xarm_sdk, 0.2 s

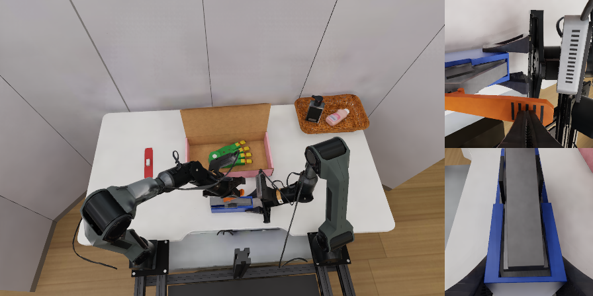R 165 -66 29, 2 83 -56, 100 -2 0, 45. L 161 -17 170, -5 -62 -78, 1 -78 62, 0. Camera -147 23 1051, 48 0 -88, -4 -100 -2
right.set_servo_cartesian([164.5, -65.6, 28.5, 179.6, -56.1, 89.4])
right.set_gripper_position(384)
left.set_servo_cartesian([160.8, -16.9, 170.4, 141.3, 2.9, -1.2])
left.set_gripper_position(0)

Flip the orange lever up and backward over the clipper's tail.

right.set_servo_cartesian([163.8, -66.9, 26.8, 180.0, -55.5, 89.0])
right.set_gripper_position(0)
left.set_servo_cartesian([167.4, -26.1, 168.4, 141.9, 1.0, -0.7])
